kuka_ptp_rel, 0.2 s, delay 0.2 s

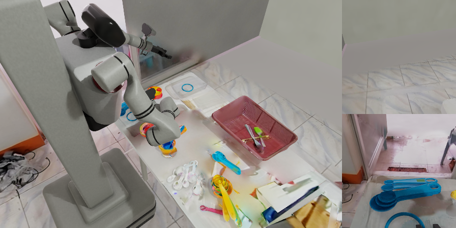R joints 13 101 -135 -84 -93 -48 98, 173 13 31, -8 76 -64, 100 10 -1, 18. L joints -14 -121 84 88 161 45 -173, 521 240 129, 80 -11 -59, -14 -99 -1, 63. Camera -220 -798 966, 41 55 -73, 80 -60 0

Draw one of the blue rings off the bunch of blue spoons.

R: PTP_REL {A1 0.15, A2 1.25, A3 -0.62, A4 0.88, A5 -0.80, A6 0.69, A7 0.19}
R: GRIP(17.0)
